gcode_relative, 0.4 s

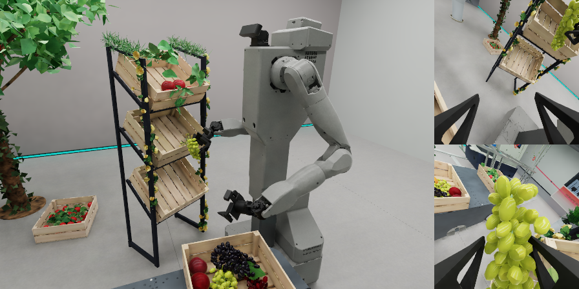R 408 -138 923, 76 54 -36, 65 -59 48, 71. L 366 234 761, 48 -83 -30, -65 -56 51, 90. Camera 750 1244 1466, -31 -89 -34, -95 33 0

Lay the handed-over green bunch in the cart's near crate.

T1 G91 G1 X-15.0 Y32.4 Z-32.0 A13.6 B8.0 C6.1 S54.4
T2 G91 G1 X3.6 Y-37.0 Z20.8 A-19.1 B-0.4 C-0.7 S90.0
